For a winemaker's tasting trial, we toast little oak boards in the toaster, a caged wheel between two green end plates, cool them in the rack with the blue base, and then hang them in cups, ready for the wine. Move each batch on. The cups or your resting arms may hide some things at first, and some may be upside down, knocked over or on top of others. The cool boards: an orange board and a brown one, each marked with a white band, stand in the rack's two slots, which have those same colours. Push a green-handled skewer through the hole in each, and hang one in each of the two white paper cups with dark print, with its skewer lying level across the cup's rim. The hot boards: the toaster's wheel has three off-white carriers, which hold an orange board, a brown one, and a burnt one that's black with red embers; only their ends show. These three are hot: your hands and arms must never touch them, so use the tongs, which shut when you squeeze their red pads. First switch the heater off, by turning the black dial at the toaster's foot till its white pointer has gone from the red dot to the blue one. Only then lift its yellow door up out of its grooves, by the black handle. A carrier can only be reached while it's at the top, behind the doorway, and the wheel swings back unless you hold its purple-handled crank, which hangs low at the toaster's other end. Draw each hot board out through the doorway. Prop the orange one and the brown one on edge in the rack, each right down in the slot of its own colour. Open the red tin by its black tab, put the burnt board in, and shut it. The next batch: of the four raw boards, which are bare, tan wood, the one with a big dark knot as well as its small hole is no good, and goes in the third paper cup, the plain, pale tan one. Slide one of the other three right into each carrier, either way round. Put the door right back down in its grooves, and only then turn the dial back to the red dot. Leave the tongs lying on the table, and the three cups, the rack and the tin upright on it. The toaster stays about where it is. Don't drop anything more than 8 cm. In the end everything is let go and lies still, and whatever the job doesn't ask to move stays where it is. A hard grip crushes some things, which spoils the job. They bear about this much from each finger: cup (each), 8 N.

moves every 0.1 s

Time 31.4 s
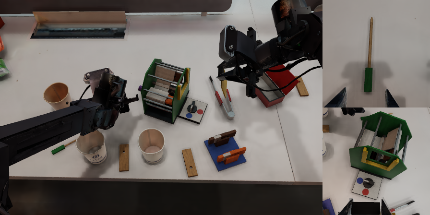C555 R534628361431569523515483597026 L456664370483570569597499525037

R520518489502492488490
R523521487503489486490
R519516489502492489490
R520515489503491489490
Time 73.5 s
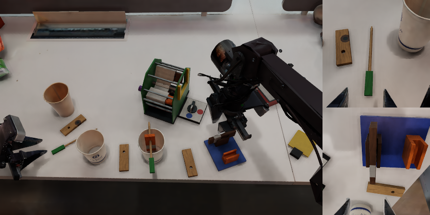C555 R531656339483598497532503405031 L415666334570556545554500416034

R502501495497501499500
R502501495
R502501495
R502501495
R502500496
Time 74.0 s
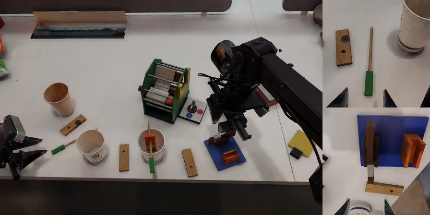C555 R531656339483598495532501405031 L415666334570556545554500416034

R501501497
hold
hold
hold
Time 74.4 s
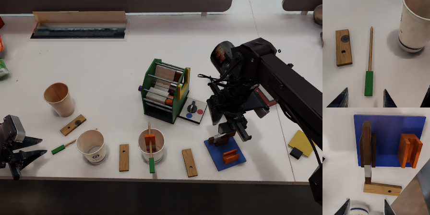C555 R532656338483598494532500405031 L415666334570556545554500416034

hold
R500506500 L504505503
R498512501 L508509506
R497518502 L511515509
R496519503 L511517510
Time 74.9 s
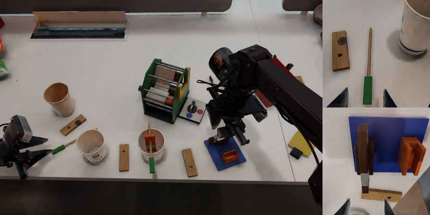C555 R531661337484598493532499405031 L418669336570555545553501415034

R496518503 L510517509
R497510504 L505511506
R497509503 L502510505
R498510502 L501511504
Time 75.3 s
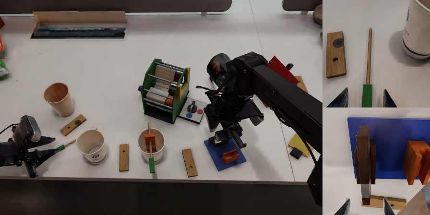C555 R531665338484598494532500405031 L421673338570555545554501416034

R498511501 L502512503499499500500
R498510502 L502511502
R498509502 L501510502
R498510502 L500510502
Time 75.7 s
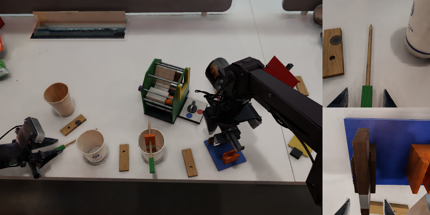C555 R530668338484598494532500405031 L422675339570555545554500416034

R499510501 L500510501
R499508502 L500508501
R499504502 L500506501
R499502502 L499504500
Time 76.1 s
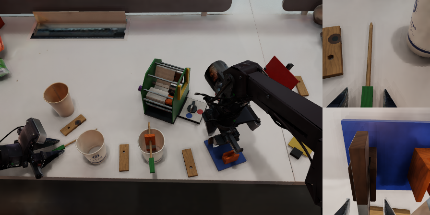C555 R530670338484598494532500405031 L422677339570555545554500416034

R499502501 L499504500
R499502501 L499504499
R499502501501500501469 L499504499499500500466
R500501501500500501469 L499503500499500500466
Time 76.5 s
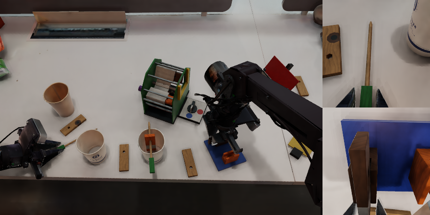C555 R530671338484598494532500405013 L422677339570555545554500416015

R500500501500500501483 L499502500499500500481
R500499501500500501493 L499501500500500501490
R500499500500500500493 L500501500500500501490
R499499500500500500493 L499501500500500501490
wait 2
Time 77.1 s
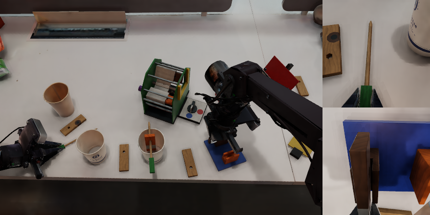C555 R530671338483598495531500405008 L422677339570555545554500416011

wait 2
R500492499
R500484499
R498474499503498499493
R496467498505496498493
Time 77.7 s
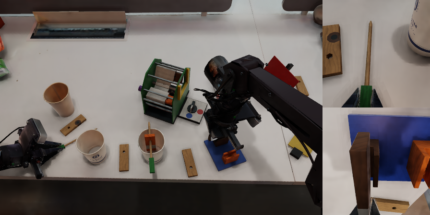C555 R529665338484599496533501405008 L422677339570555545554500416011

R492471498511492496493
R489479498514489495493
R487485500516487494493
R487486502517487494493
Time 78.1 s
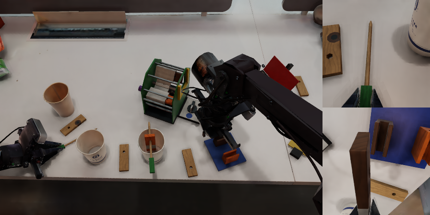C555 R525658336489599507544511411008 L422677339570555545554500416011

R487486503518487494493
R487485504519487494493
R487485504519487494493
R487484504519487494493
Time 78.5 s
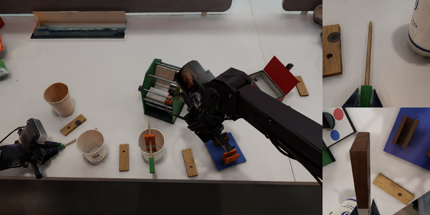C555 R519653336494596528561525425008 L422677339570555545554500416011

R486484505519488494493
R485484506519488494493
R484485507519487495493
R484485508519487495493
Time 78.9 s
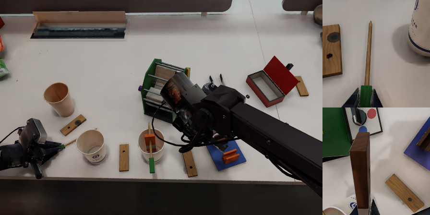C555 R513650336495590543573533441008 L422677339570555545554500416011

R482485509519488494493
R481484510520488494493
R479485511520488495493
R478485513520488495493
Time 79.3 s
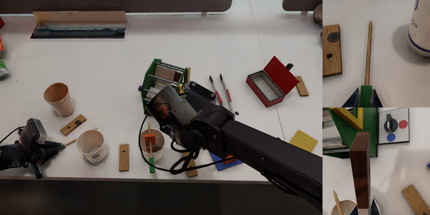C555 R505647338492578561586537464008 L422677339570555545554500416011

R476486515520488495493
R475487516520488495493
R473490518519488495493
R471492520519488494493
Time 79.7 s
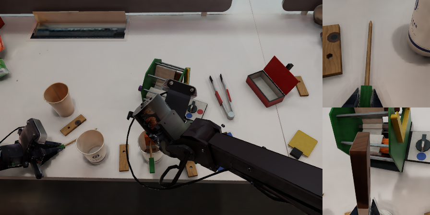C555 R497644342486567573592537484008 L422677339570555545554500416011

R469493521519488494493 L501493500
R468493522520488495493 L501487500
R469493521519488495493 L501473501
R471491520518489496493 L503461504
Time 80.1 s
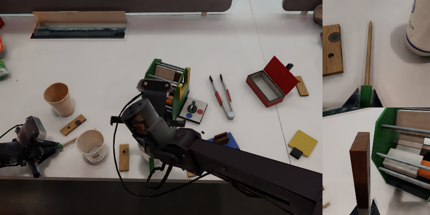C555 R485645349477552582595530507008 L422675339568559543554499416011

R479491515514492497493 L504463505503501496490
R479489514513493498493 L505464505502501495490
R477488514513492499493 L507460506502502495490
R476490514513491499493 L507454508503502495490
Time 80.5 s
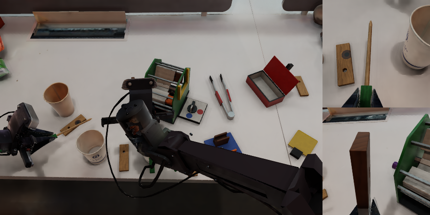C555 R477646355470541586595521523008 L421661341568559543554500416011

R476491514513491498493 L507454507503502495490
R475489515514491498493 L507454506502502495490
R477489514514491499493 L508455507503502495490
R477489515514491499493 L508454507503502495490
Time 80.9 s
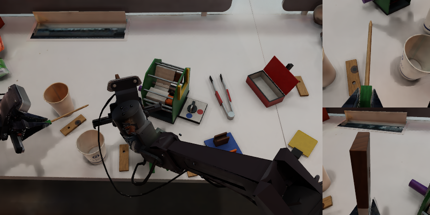C555 R469646359462533587593514535008 L422649343569559542552500415011

R477489514514492499493 L508456506503502495490
R479489513513493499493 L508459505503501495490
R486489509510495500493 L507470504502501495490
R489488508509495500493 L509475505502501495490
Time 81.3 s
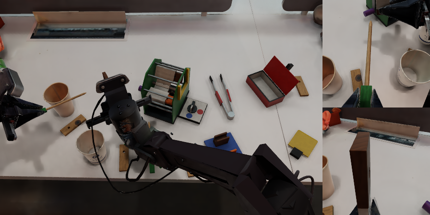C555 R461646364455524586589505546008 L423637345569559541551500414011

R489488508508495501493 L511477507503501495490
R489489507508496501493 L512479508503501495490
R492491505506497501493 L510482506503501495490
R496490504505498502493 L510486506502501495490
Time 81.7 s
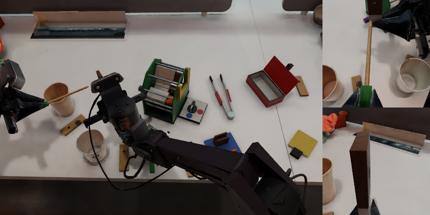C555 R458646365451520585587501550008 L425633347570559541550500414011

R498489503504499502493 L510489506502500495490
R499490503503500502493 L511490507503500496490
R499491502503500503493 L508491506503500496490
R500492502502500502493 L508490505503501496490
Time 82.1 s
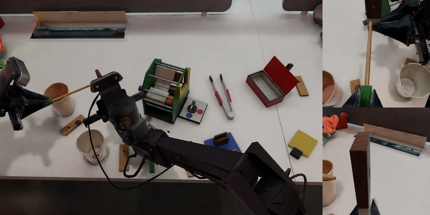C555 R458645366450519585586500551008 L428633348570559540551499414011

R500492501502500502493 L509490505503501496490
R500493501 L509490505504501496490
R500494501 L507490505504501496490
R500496501 L505490503504501496490
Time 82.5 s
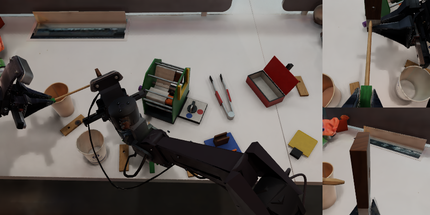C555 R458645366450518585586501551008 L429633349570558540551499414011

R500497500 L504490502503501496490
R500498500 L504490502504501496490
L504490502504501496490
L504490502503501496490
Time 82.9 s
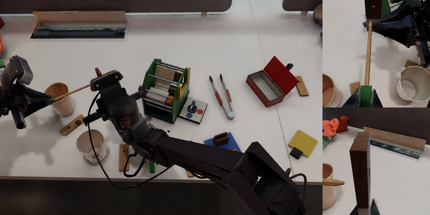C555 R458644366450517585586501550008 L429633349571558541550499414011

L505490502503501496490
L504493501502500497490
L502496500
L501498500
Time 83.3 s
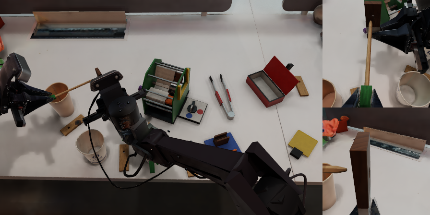C555 R458644366450517585586501550008 L430631349572555542550500414011

hold
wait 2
L501500500
L503500500
L504500500
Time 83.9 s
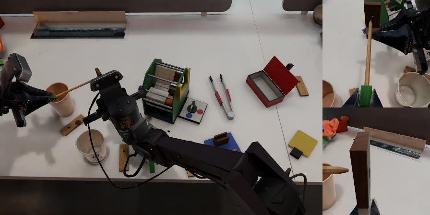C555 R458644366450517585586501550008 L431631349572555542551499414011

L504499500
hold
hold
hold
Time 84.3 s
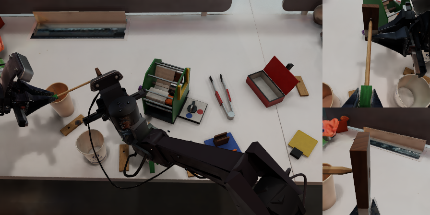C555 R458644366450517585586501550008 L431630349573554542551499414011

hold
L501501501
L503502502
L504501503
L503501503
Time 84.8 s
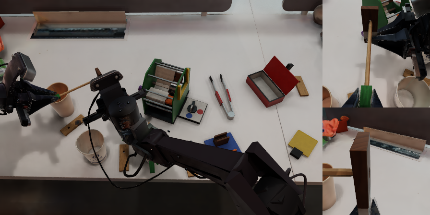C555 R458644366450517585586501550008 L433631350573554542550499414011

L503501503
L503501503
L503501503
L503501503
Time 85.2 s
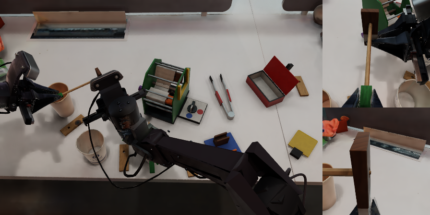C555 R458644366450517585586501550008 L434631351573554542550499414011

L501500502
hold
hold
hold
L503501503
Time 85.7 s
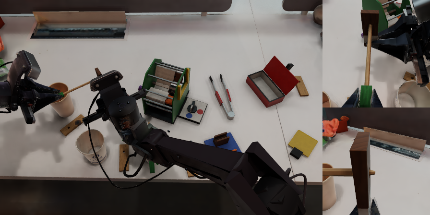C555 R458644366450517585586501551008 L435631351573554542550499414011

L508500505
L512500508
L513500509
L508501506
